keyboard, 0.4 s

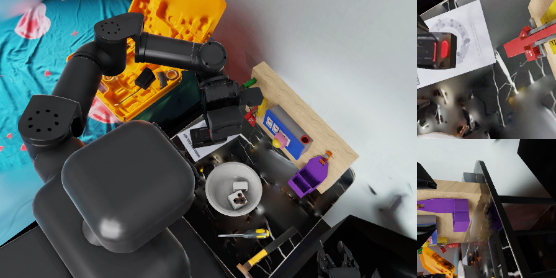R 321 955 165, -1 42 91, -100 1 -2, 42. L 23 996 532, -2 100 -1, 27 0 -96, 78. Camera 1086, 0 89 45, 100 0 0

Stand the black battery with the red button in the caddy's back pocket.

R> x1 L> a14 f3 w13 k1 e1 j4
